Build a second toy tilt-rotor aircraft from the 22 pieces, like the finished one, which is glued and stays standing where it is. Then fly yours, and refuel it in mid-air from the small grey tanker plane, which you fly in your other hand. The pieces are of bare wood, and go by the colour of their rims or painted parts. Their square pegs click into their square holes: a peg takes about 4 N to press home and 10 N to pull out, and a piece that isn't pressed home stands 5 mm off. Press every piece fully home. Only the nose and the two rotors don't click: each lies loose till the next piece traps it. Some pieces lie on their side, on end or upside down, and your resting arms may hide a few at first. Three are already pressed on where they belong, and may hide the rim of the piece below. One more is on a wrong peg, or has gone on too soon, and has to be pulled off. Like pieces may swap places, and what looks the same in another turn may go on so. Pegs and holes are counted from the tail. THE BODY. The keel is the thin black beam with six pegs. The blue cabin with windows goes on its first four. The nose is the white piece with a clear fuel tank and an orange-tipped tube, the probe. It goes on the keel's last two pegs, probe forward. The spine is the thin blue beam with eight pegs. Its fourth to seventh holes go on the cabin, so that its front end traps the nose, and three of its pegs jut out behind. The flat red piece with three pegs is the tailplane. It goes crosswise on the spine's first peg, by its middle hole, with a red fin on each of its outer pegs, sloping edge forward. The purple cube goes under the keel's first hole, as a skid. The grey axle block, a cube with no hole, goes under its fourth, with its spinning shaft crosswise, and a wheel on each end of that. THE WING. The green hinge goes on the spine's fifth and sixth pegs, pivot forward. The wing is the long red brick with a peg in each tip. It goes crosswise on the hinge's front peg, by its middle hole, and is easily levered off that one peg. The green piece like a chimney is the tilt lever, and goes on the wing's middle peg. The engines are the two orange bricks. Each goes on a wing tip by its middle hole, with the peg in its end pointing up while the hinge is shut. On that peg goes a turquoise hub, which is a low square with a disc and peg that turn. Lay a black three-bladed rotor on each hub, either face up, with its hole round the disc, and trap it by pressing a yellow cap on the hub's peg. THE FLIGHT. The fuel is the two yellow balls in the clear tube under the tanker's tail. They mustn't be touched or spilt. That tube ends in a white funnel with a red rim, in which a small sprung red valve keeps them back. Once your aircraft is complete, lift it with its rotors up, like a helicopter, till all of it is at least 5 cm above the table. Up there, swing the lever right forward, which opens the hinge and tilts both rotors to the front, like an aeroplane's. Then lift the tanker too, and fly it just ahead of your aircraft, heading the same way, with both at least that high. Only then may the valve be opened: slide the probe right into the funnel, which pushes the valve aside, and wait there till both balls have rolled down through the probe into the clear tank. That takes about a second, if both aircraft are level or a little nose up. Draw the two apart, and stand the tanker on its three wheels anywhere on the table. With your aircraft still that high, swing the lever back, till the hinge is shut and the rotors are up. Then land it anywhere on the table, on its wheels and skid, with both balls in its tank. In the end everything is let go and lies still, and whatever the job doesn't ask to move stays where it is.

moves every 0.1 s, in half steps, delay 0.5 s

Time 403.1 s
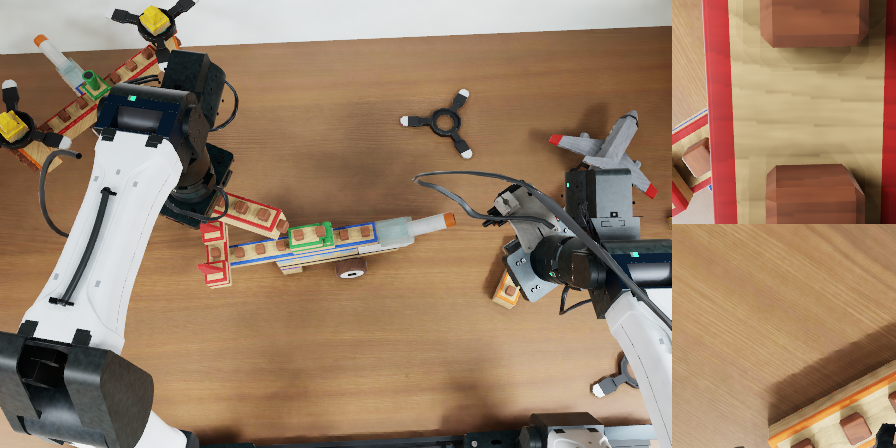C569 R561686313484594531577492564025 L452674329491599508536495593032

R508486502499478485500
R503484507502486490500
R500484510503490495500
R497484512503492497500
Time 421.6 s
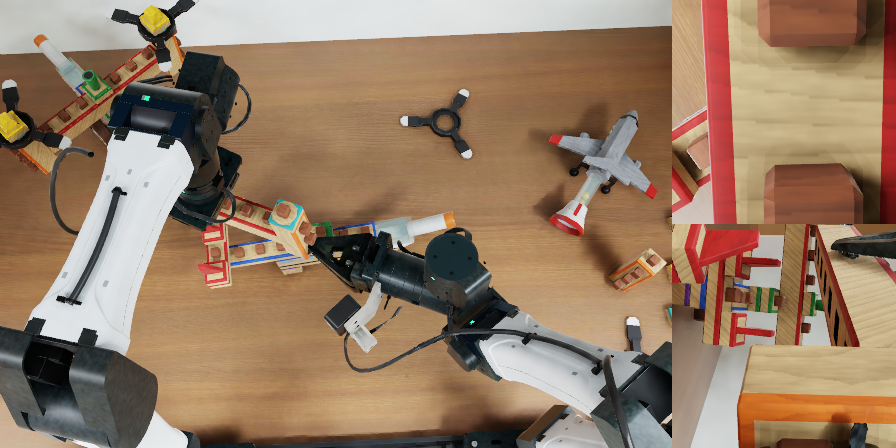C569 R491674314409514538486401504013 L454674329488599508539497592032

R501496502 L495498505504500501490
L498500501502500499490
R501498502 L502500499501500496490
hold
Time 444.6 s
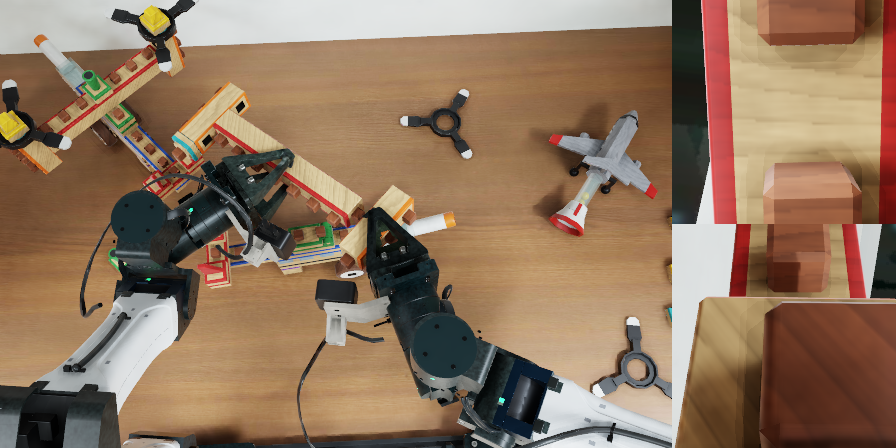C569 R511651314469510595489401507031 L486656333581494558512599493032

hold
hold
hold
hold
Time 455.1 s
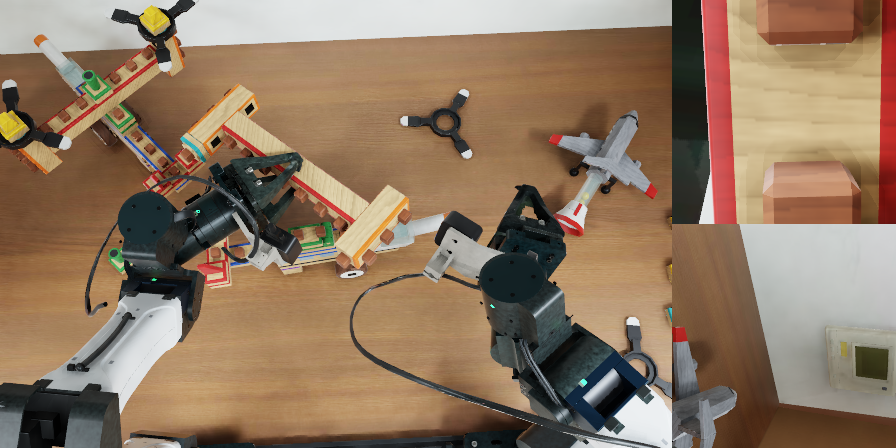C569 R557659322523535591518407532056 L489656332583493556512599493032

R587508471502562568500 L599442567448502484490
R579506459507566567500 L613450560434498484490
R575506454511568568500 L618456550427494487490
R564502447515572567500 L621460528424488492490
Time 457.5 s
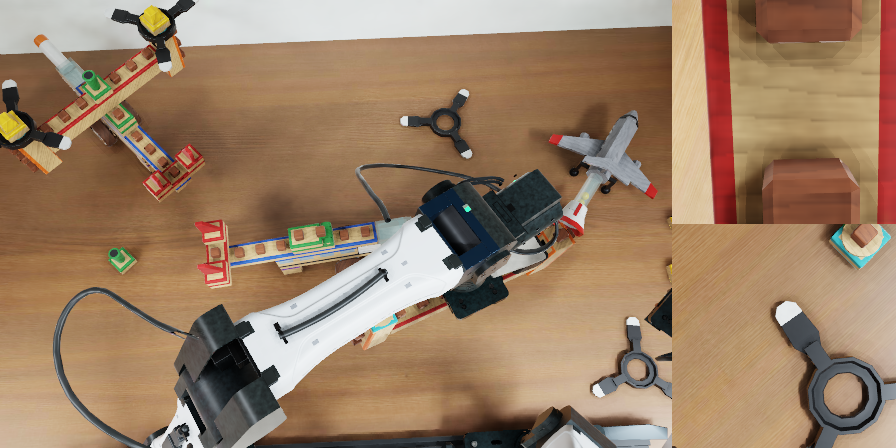C569 R608675290529591530575498434056 L541684301516598506543499409032

L507512506507498487490
L508502508507498489490
L508500508506498491490
L505504505504498493490
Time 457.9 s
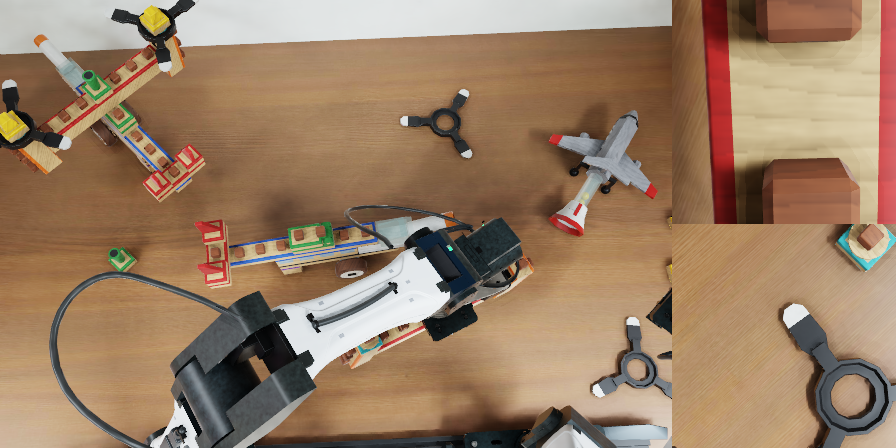C569 R608675291528591531575499434056 L538709300515599507545500411032

L501508502503498495490
L500510502
L498512501
L501508502501500496490
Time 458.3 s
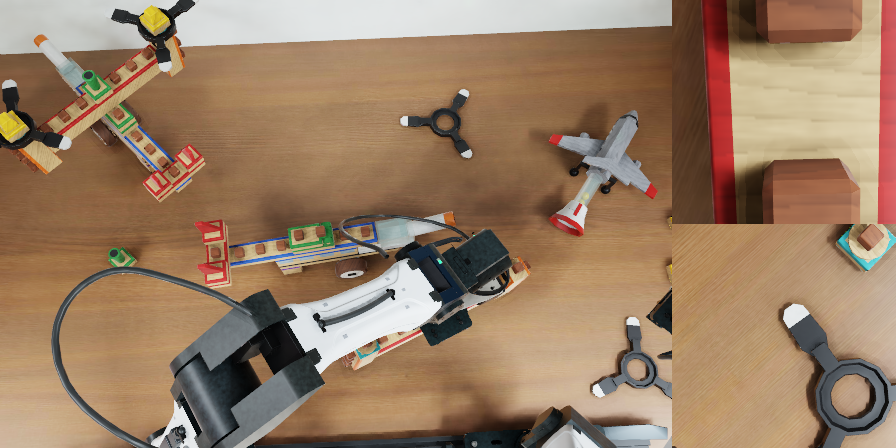C569 R608674291528591531575499434056 L539713300518598509545500411032

L505504505501500494490
L505502505
L503502503
L503502503
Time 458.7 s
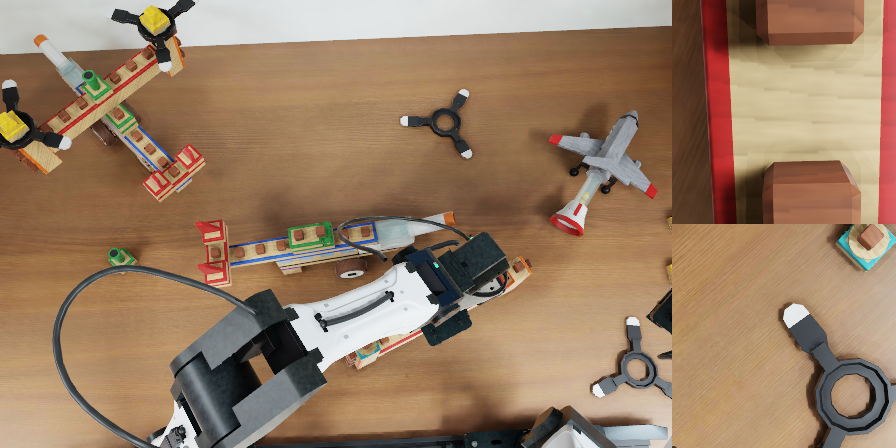C569 R608674291528591531575499434056 L540715301521597511545500411032

L503502505
L503502505
L503502505
L503502503
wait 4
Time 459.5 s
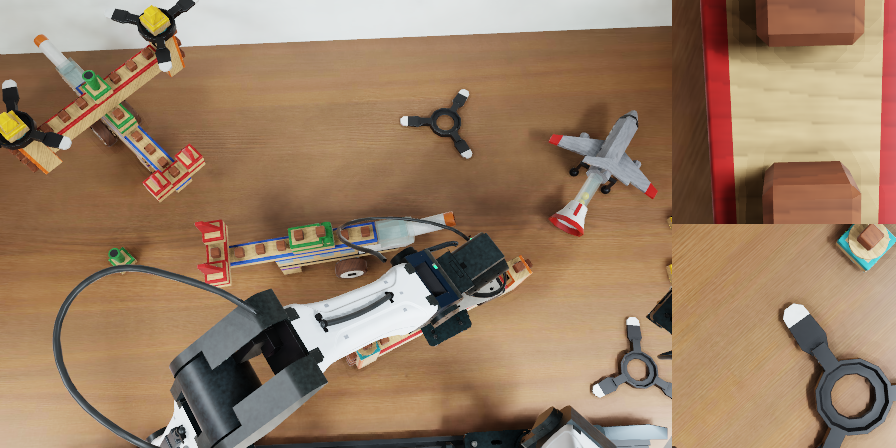C569 R608674291528591531575499434056 L540715301522597511545500411032

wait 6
L501502502500500500524
L501502502500500500524
L502502500500500500520
L497504497
L497504497
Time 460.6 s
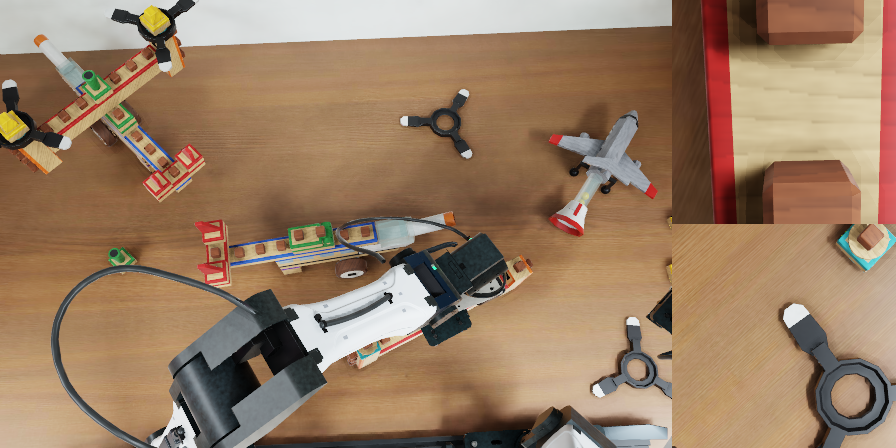C569 R608674291528591531575499434056 L540715301522597512545501411032

L497504497
L498486500500500500500
L502468500500500498500
L503434503503500495500
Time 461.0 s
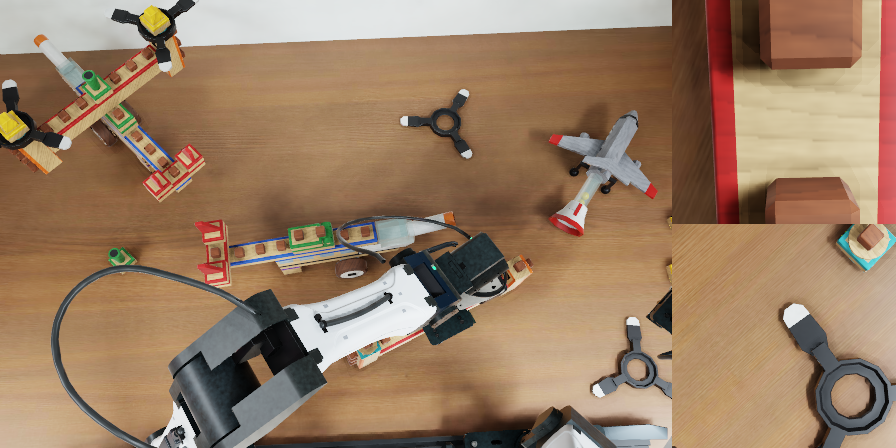C569 R608674291528591531575499434056 L541715302524596513545501411055

L512398509507500489500
L516386512507500487500
L514390510507500487500
L503424503506500491500
L499452498503500497500
L500462500
L505462505504500493500
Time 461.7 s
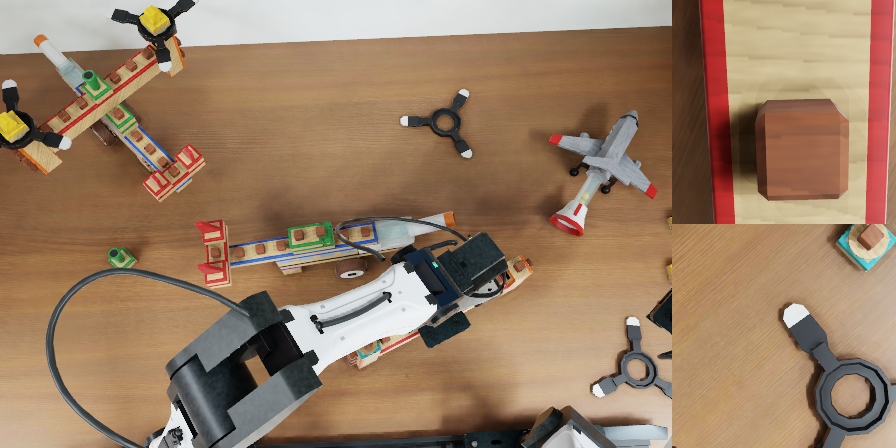C569 R608674291528591531575499434056 L538712300519598510545500411055

L510460509506500491500
L511460507506500491500
L511460507506500491500
L511460507506500491500
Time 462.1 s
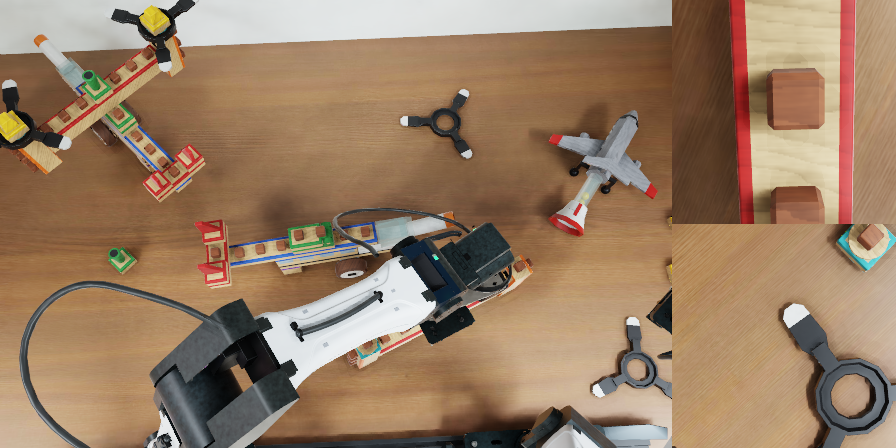C569 R608674291528591531575499434056 L537705299518598509545500411055

L511462507506500491500
L507472506504500493500
L503486503
hold
hold
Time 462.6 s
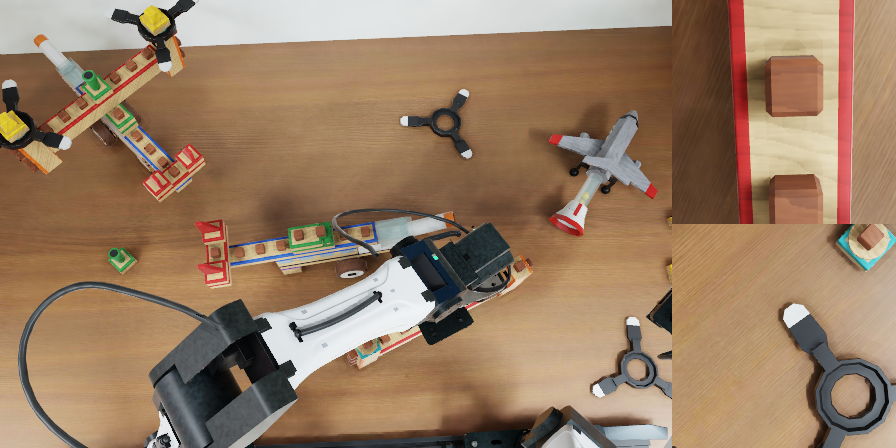C569 R608674291528591531575499434056 L537704299519598510545500411055

hold
L503488503500500498500
L507474506503500495500
L483466512503492495500
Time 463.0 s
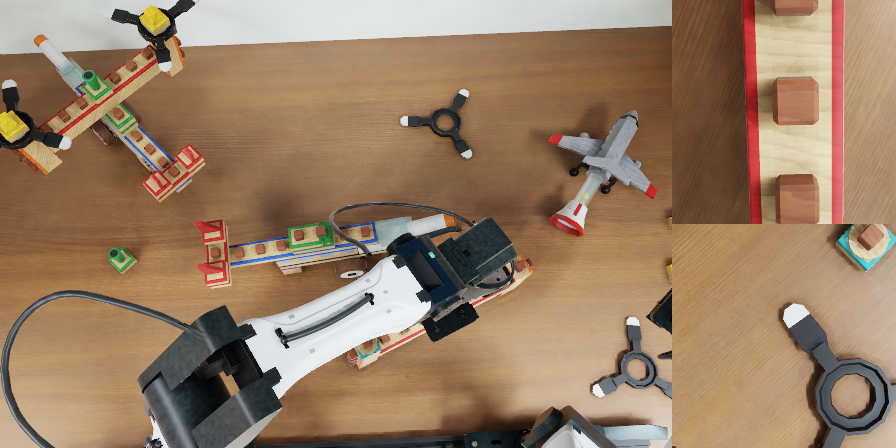C569 R608674291528591531575499434056 L538700300523597512545501411055

L451464515500486498500
L409462530500472498500
L376470537500462498500
L353484531500452498500
L344488525500448498500
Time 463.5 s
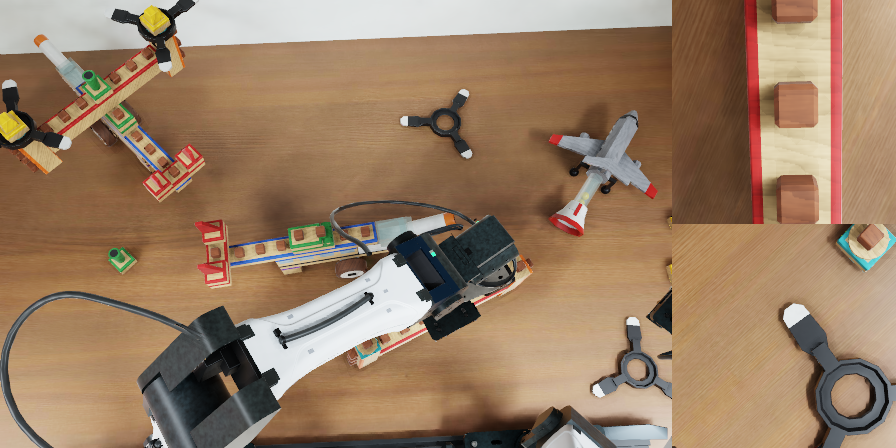C569 R608674291528591531575499434056 L539698300523596513545501411055

L343496512500444498500
L342502506501442496500
L344514490501440496500
L344522482501438496500
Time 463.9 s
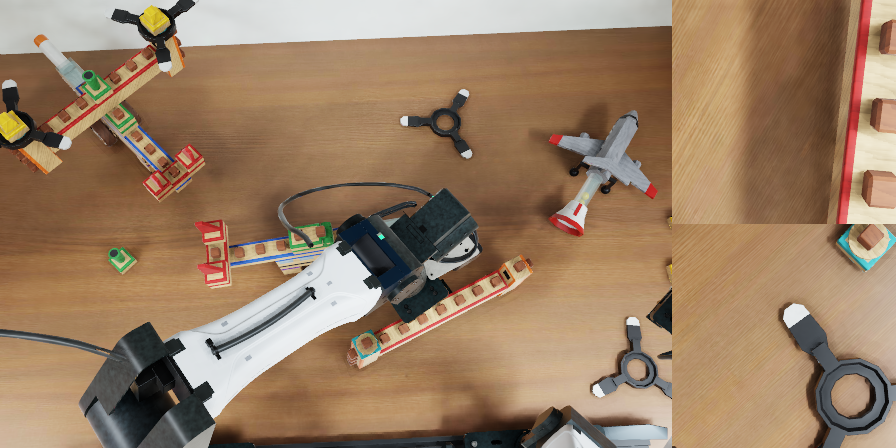C569 R608674291528591531575499434056 L525688306526595518557500418055

L351532471503438497500
L354540464503436497500
L363552453503434497500
L371560447503432495500
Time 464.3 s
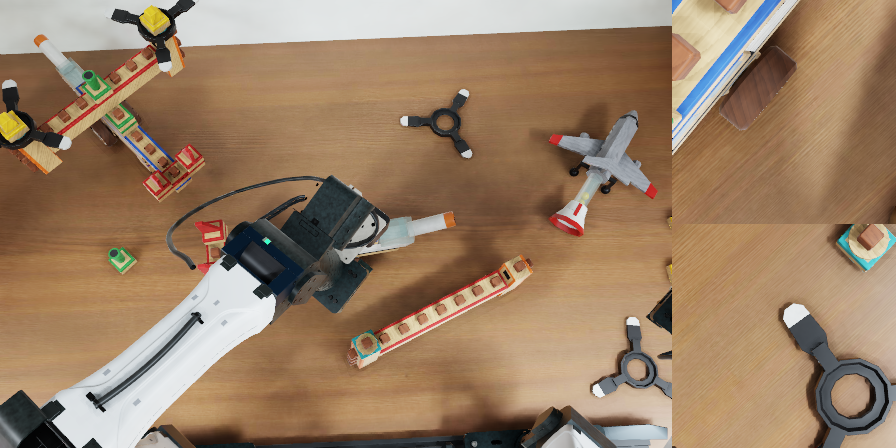C569 R608674291528591531575499434056 L498684309523593528579499439055

L394556454503436495500
L412550463501440494500
L440522492499444494500
L460500513498444491500
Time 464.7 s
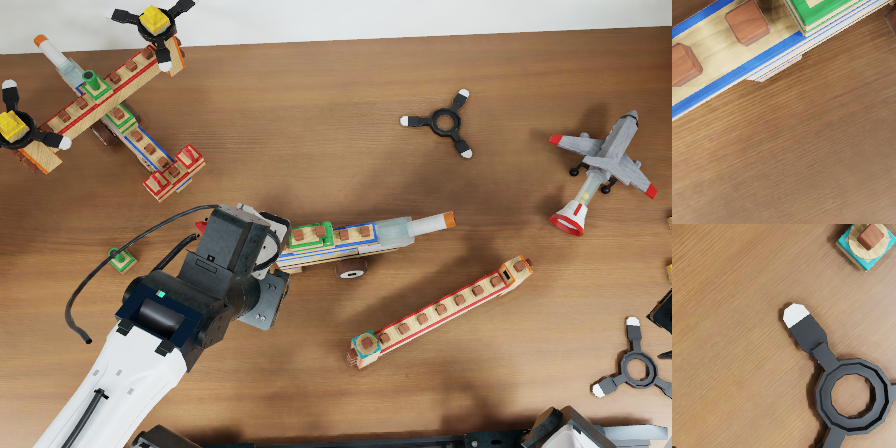C569 R608674291528591531575499434056 L469685304514591540596497473055

L477468544499438485500
L485434571504428482500
L482438578505422481500
L474454574502418482500
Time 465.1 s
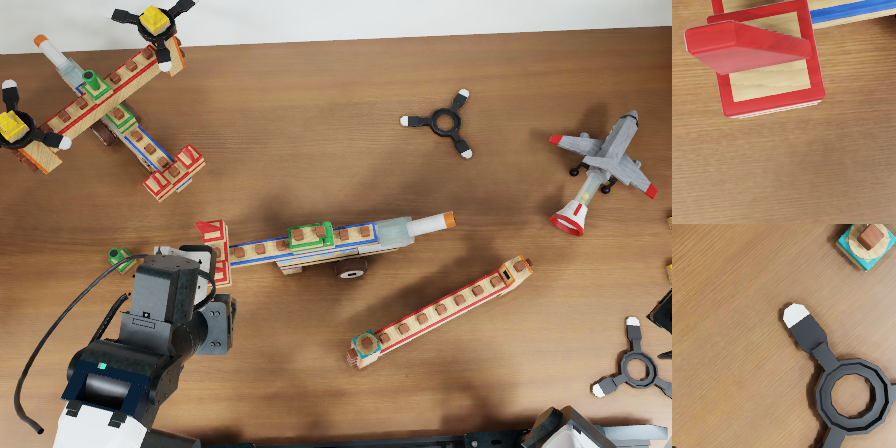C569 R608674291528591531575499434056 L454689298504588548600493505055

L453494561499424487500
L433522556495428495500
L402564543488442505500
L378588537487452513500
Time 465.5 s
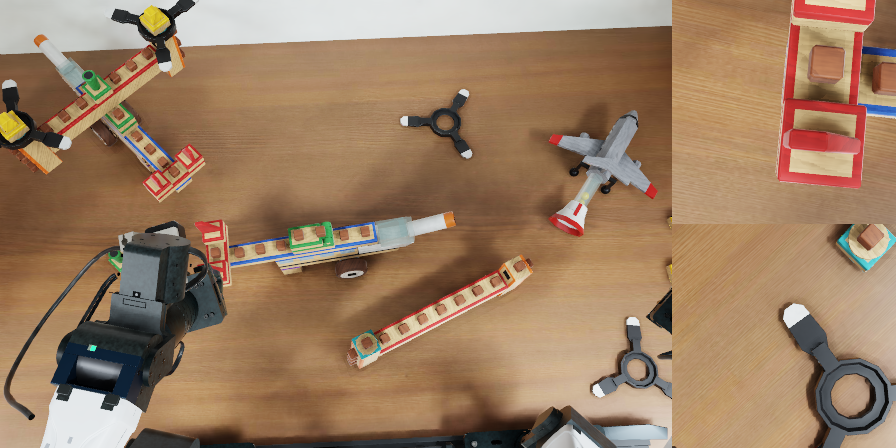C569 R608674291528591531575499434056 L451679308496587550592484535055

L370602519481470520500
L373618497472484522500
L394608487472496522500
L412592481475504521500
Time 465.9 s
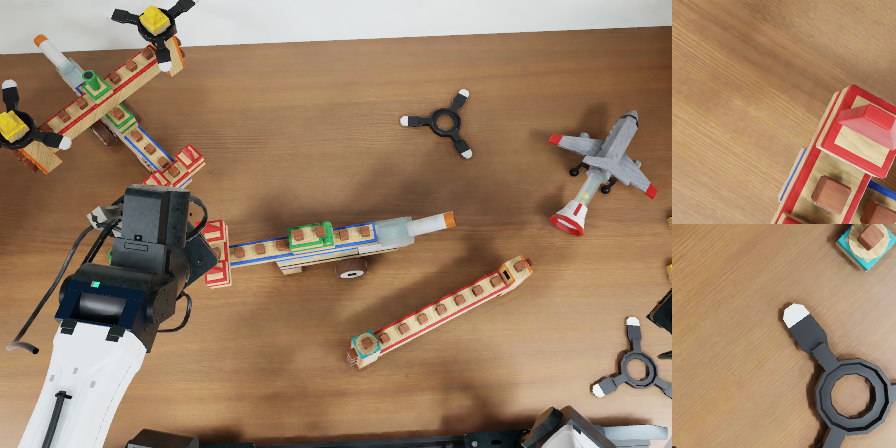C569 R608674291528591531575499434056 L444679316486588546576480562055

L439572481477508517500
L455560481480510516500
L475546486483510510500
L485540486486508509500
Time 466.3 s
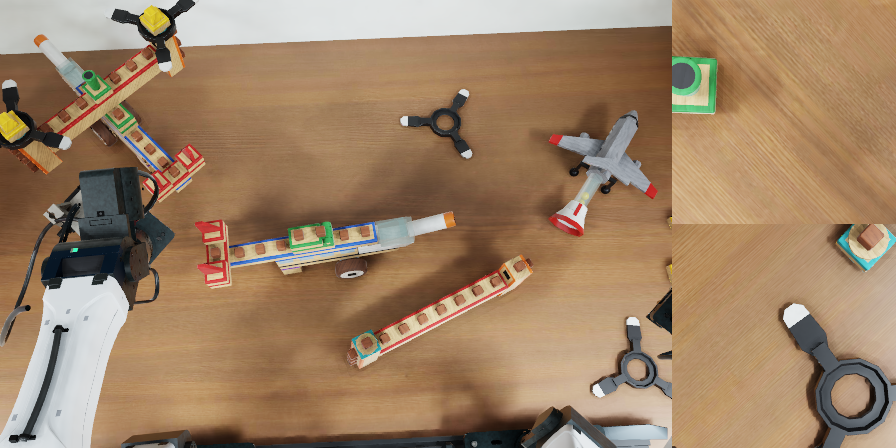C569 R608674291528591531575499434056 L421691323470587539562487577055

L493536486488506505500
L495536485487502503500
L496538481487500503500
L496538481487500503500
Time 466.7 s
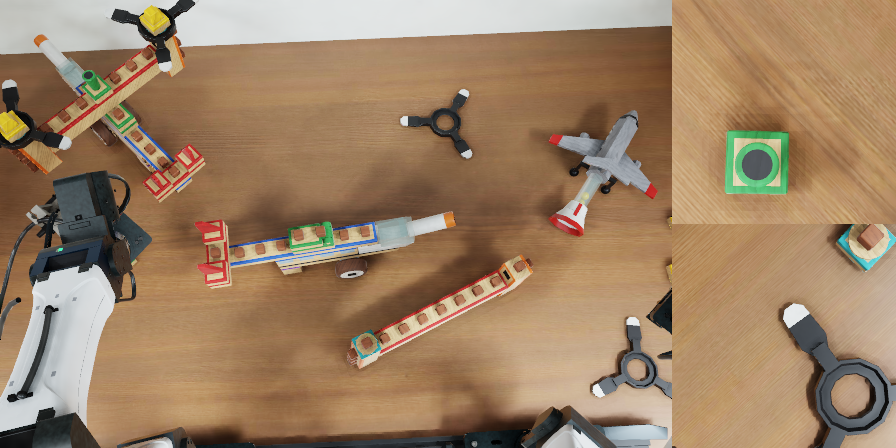C569 R608674291528591531575499434056 L413696323464586537565494576055

L496538481487500503500
L496538481487500501500
L497530485489500502500
L498516491
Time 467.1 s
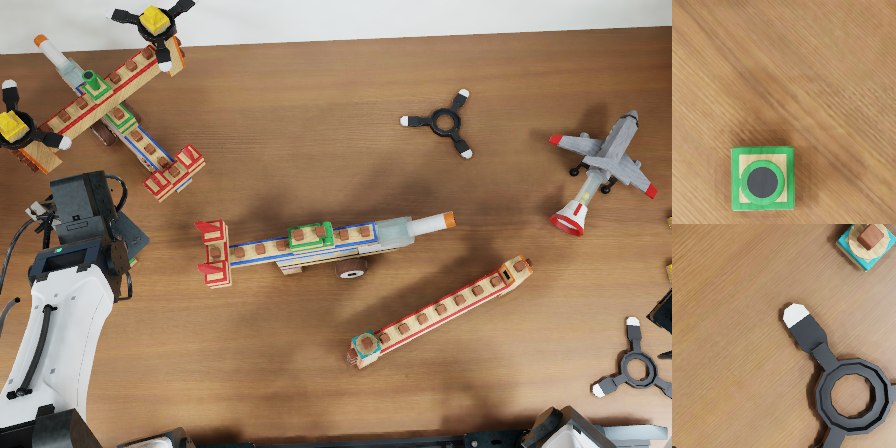C569 R608674291528591531575499434056 L412695324464585538567495574055

L497508497
L498504500
hold
hold
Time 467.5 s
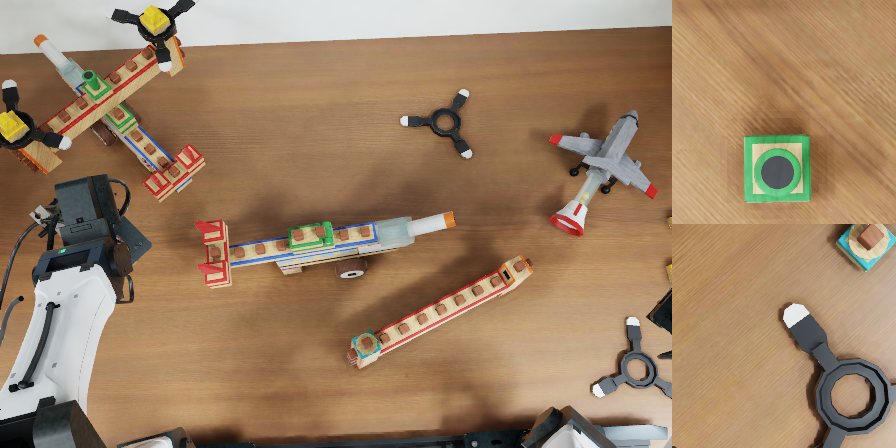C569 R608674291528591531575499434056 L412699322463587534567499574055

hold
L500522492497498497500
L500542484491498496500
L496574483487498495500
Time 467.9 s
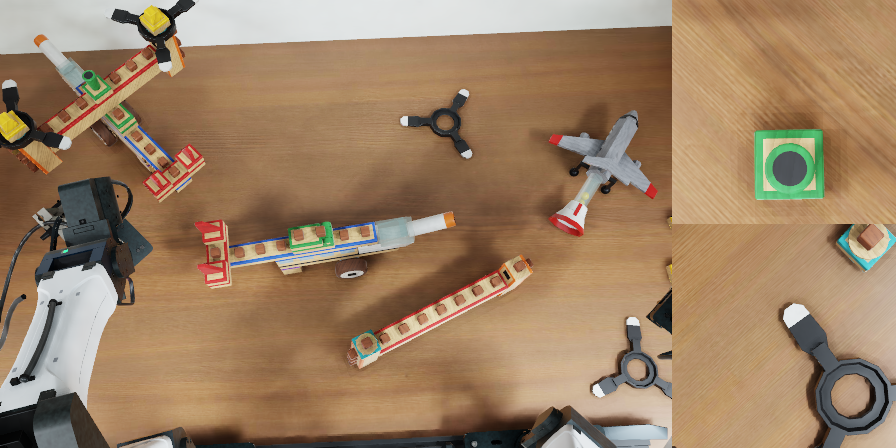C569 R608674291528591531575499434056 L412700322463587533567501574055

L493590488489500495500
L492584498495500497500
L494568509499502496500
L496548518503504497500
L498538516505504497500
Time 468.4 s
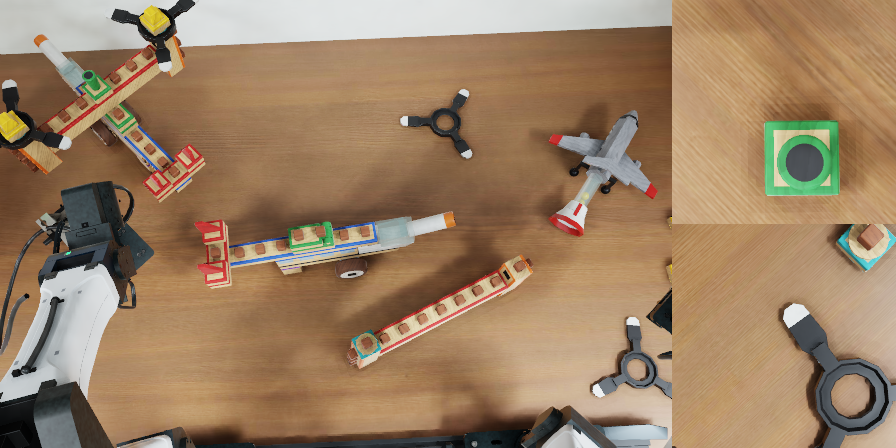C569 R608674291528591531575499434056 L411705320463588531566502575055

L502532511
L502528509
L501516513503504497500
L503504515507504497500
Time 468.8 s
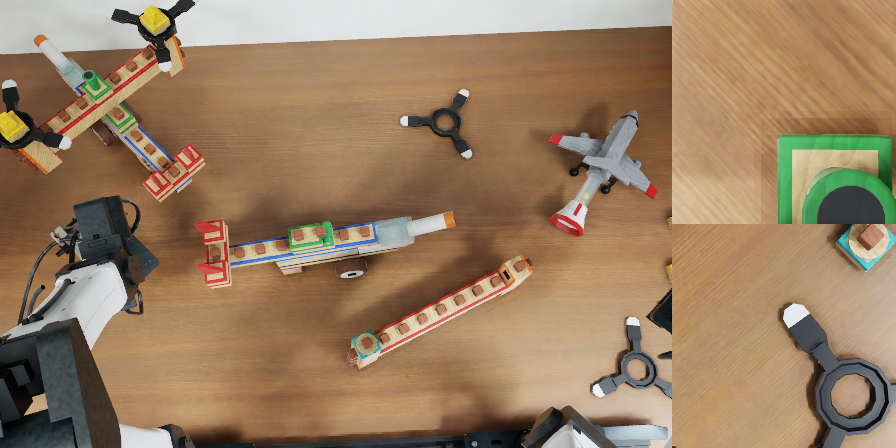C569 R608674291528591531575499434056 L409719321462588529566503575055

L504504509
L507504504
L508504502
L508504502
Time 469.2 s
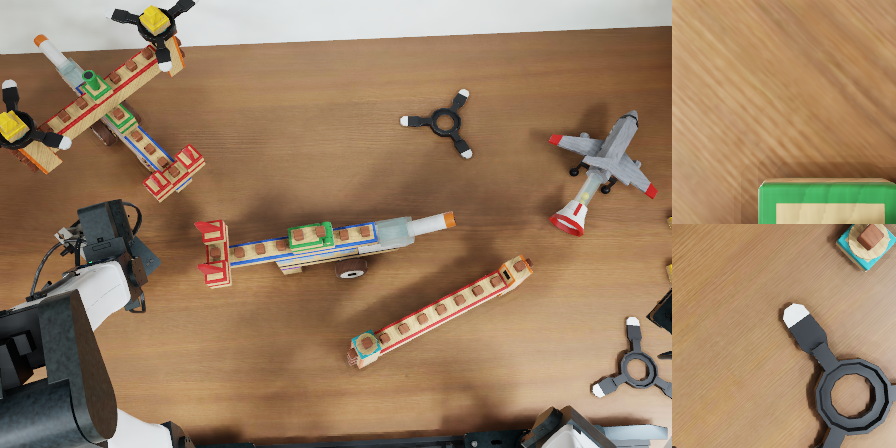C569 R608674291528591531575499434056 L407723324462587532566502575055

L508504502
L508504502
L508504502
L506504501
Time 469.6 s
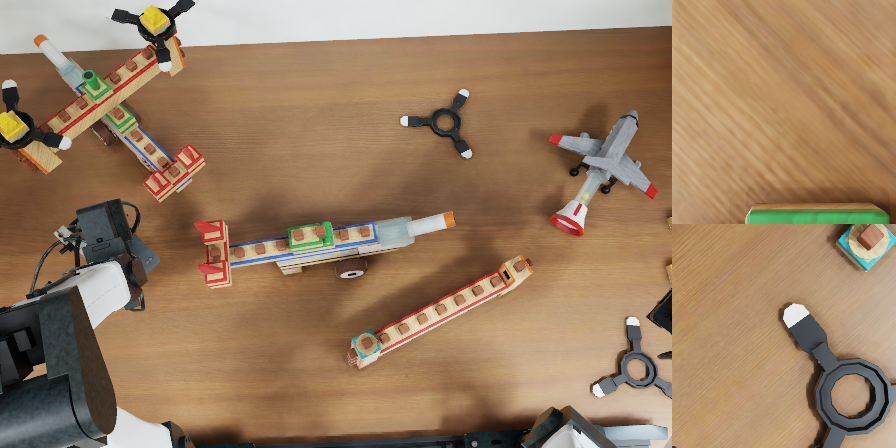C569 R608674291528591531575499434056 L407723325462586533567501575055

L504504501
L504504499
L502504499
hold
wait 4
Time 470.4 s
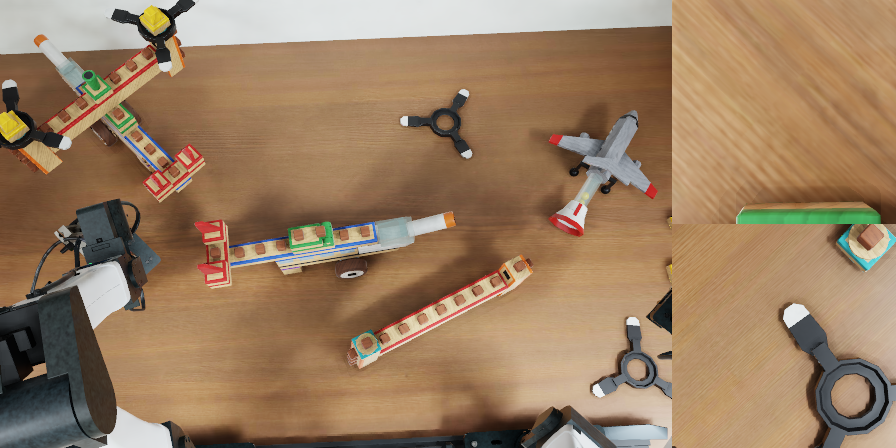C569 R608674291528591531575499434056 L407723325463586534567500574055

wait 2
L502502499498500500460
L500502498498500500460
L497502493495498503466
L496502493495498503469
L496502493495498503469
L496502493495498503469
L496502493
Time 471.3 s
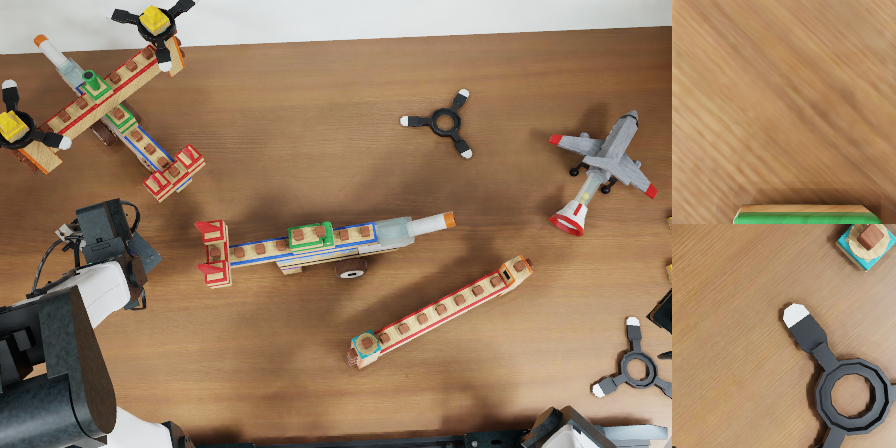C569 R608674291528591531575499434056 L408723326465586536568497573031

L496502493
L496502493
L496502493
L496502493
L496502493
L496502493
L496502493
L496502493
L496502493
L496502493
L496502493
L496502493
L497482503501498502490
L496460516508500502490
L499418529514500503490
L504376542519502507490
L528342564527500508490
L555320583531498509490
L576316569531486509490
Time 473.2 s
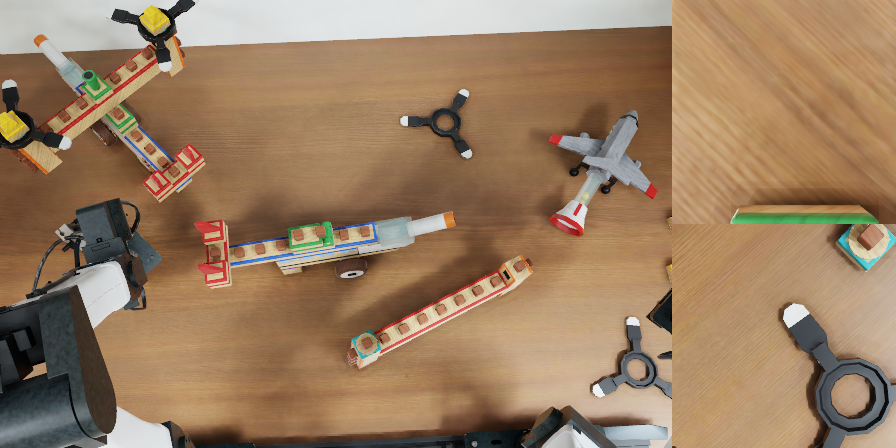C569 R608674291528591531575499434056 L408723326465587535568497573031

L580314554533472510490
L577316547537466509490
L571320548541464508490
L574338561541474501490
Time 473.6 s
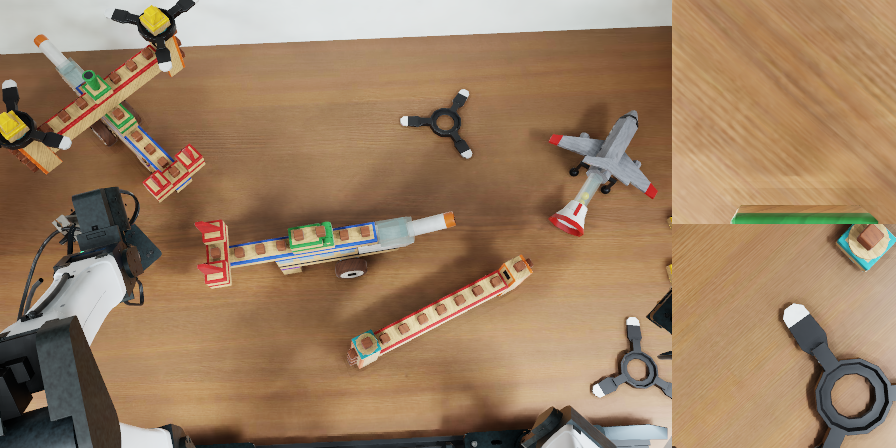C569 R608674291528591531575499434056 L413713326468589533570499571031

L583352575540484497490
L599374587535500492490
L613392586527512488490
L628398577524520485490
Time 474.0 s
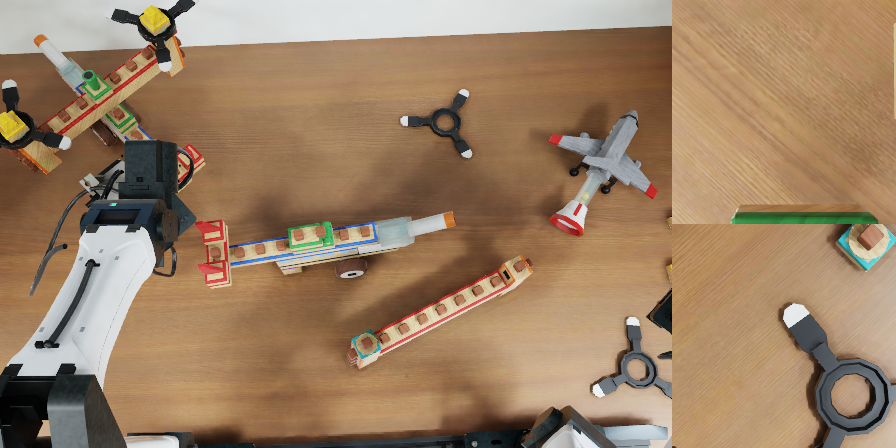C569 R608674291528591531575499434056 L430692331465588533569500573031

L639396572523526481490
L653398559522530478490
L657402547520532478490
L663406530518534477490
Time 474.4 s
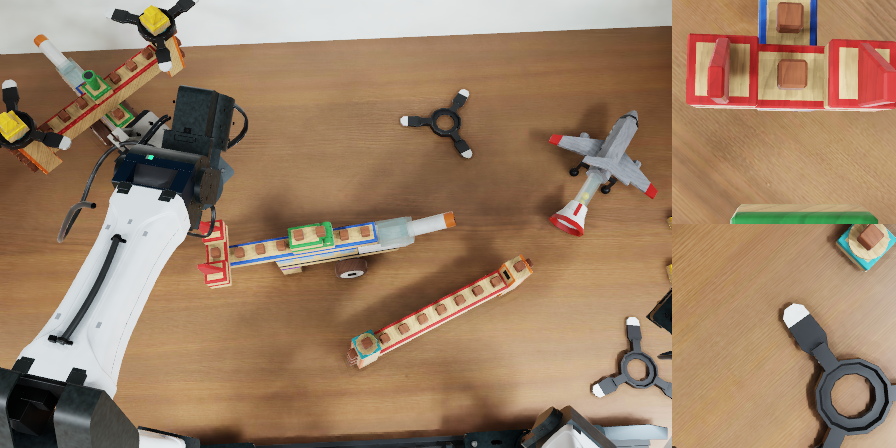C569 R608674291528591531575499434056 L449674344468584544569489571031

L666408520518534475490
L666412502516536477490
L665416488514538477490
L648444465508542485490
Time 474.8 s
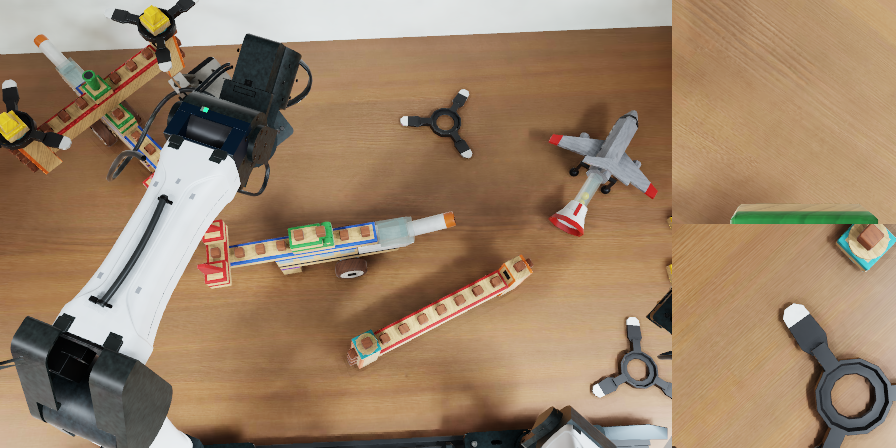C569 R608674291528591531575499434056 L470664354482583553578480559031

L633470449504546491490
L607506429499556504490
L593528417499564512490
L580548406502574519490
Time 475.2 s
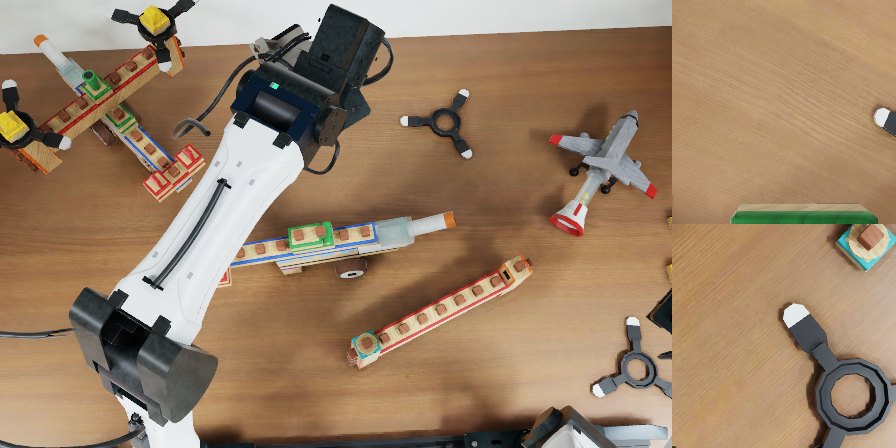C569 R608674291528591531575499434056 L497656357502582558586469541031

L571538400508580518490
L560520395515584516490
L552508393518586510490
L543510389520586509490
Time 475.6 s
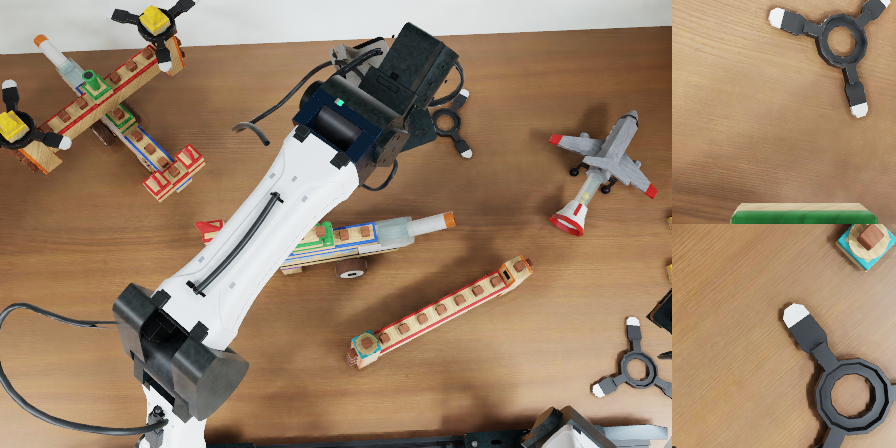C569 R608674291528591531575499434056 L521661348518585550595471515031

L537518387519586508490
L527524385519586508490
L523524386519586507490
L516518397520580503490
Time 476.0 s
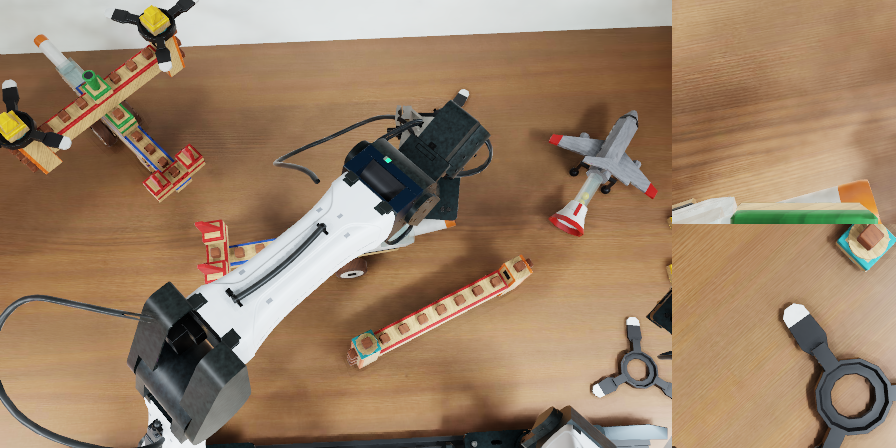C569 R608674291528591531575499434056 L532679332526589538595483474031

L515510411521574497490
L510514439518558494490
L510520459515544495490
L515508481514528493490
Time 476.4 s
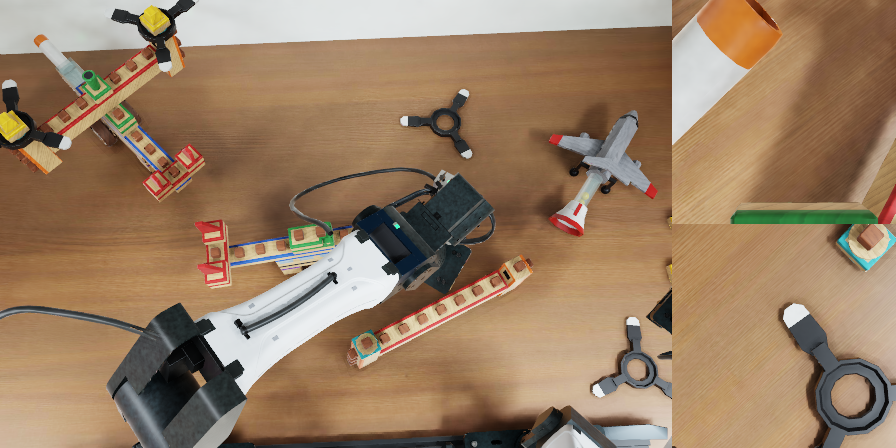C569 R608674291528591531575499434056 L536693313532591527576492436031

L520496492513518489490
L523488497511510488490
L521482499509506490490
L515482497506504493490
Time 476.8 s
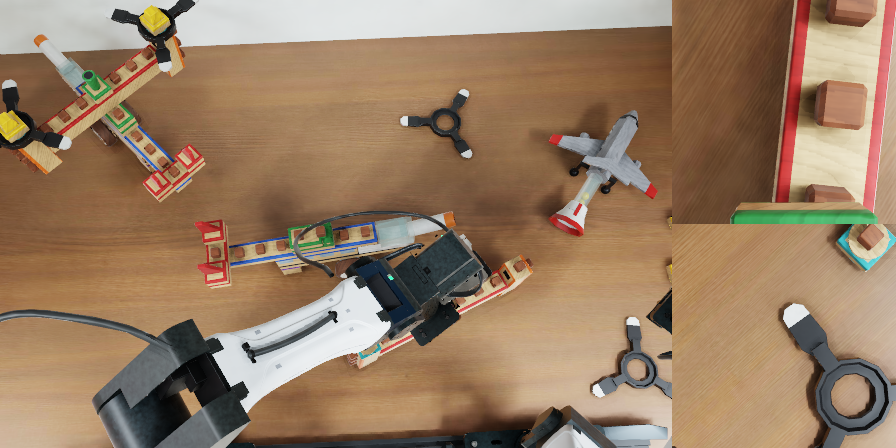C569 R608674291528591531575499434056 L536704300537591520552498415031

L513482497505502495490
L511482496503502495490
L511482496503502495490
L512482495503502495490
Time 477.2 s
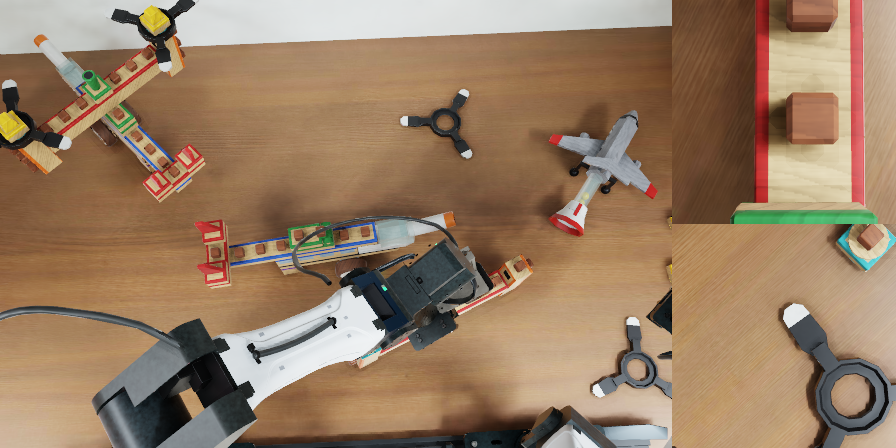C569 R608674291528591531575499434056 L538705301542588522547500412031

L511482496503502495490
L511482496503502495490
L508482500
L506484501
L506484501
L504486501
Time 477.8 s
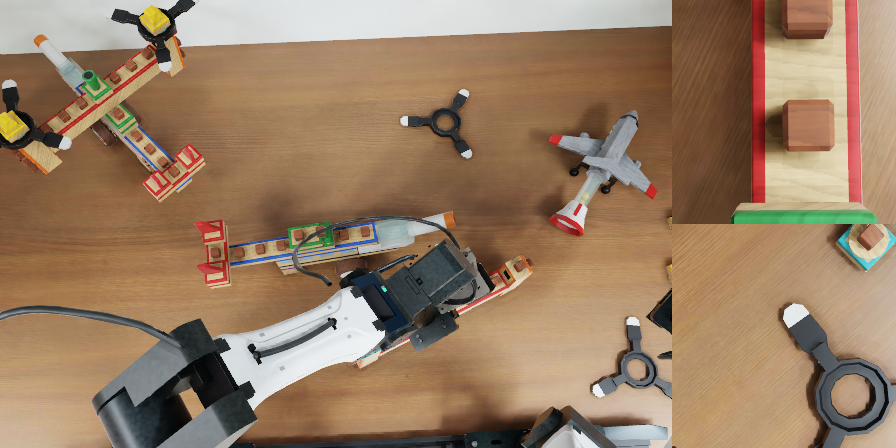C569 R608674291528591531575499434056 L539705300543588522546500411031

L504486501
L503486503
L501490502
L501494502
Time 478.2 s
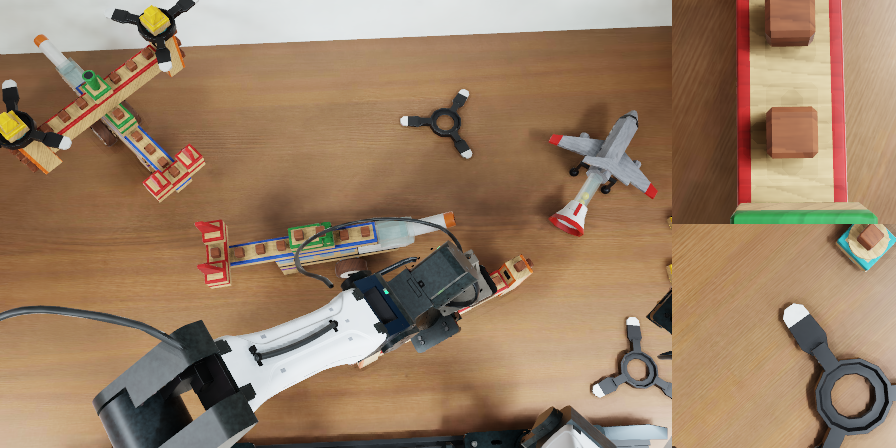C569 R608674291528591531575499434056 L539705300544587522545500411031

hold
hold
hold
L501500504
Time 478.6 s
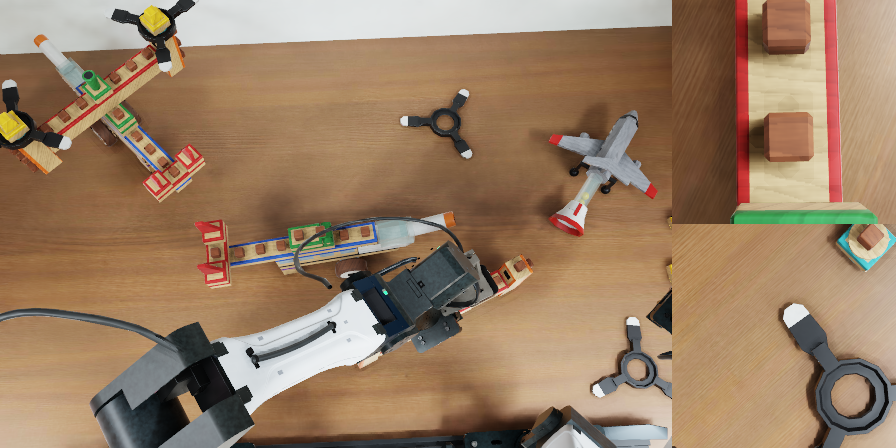C569 R608674291528591531575499434056 L540703300544587523545500411031

L500500508500498500490
L496508507499498504490
L493516504499498506490
L494512507499498504490
L498510510500498502490
L498510510
L498510508
L498510508
L498512508
L498512508
L499512506
L499512504
L499512504
L499510504
L499508504
L499502506
L501498506
L501498504
L501498502
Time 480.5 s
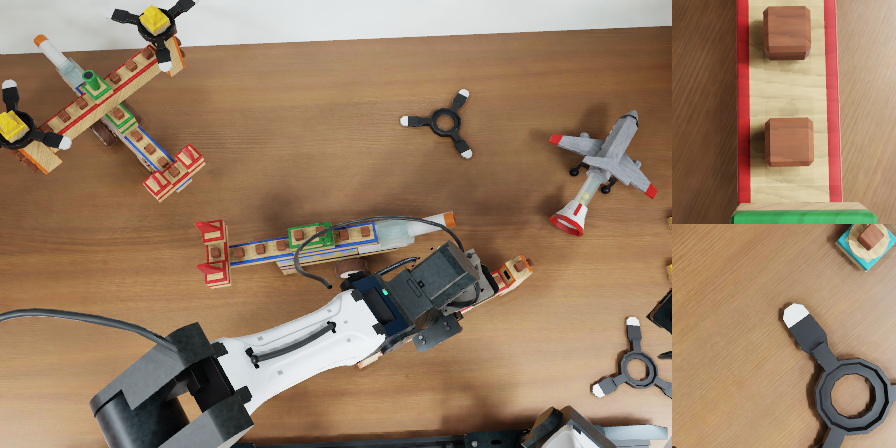C569 R608674291528591531575499434056 L540704300544587523545500411031

hold
hold
hold
hold
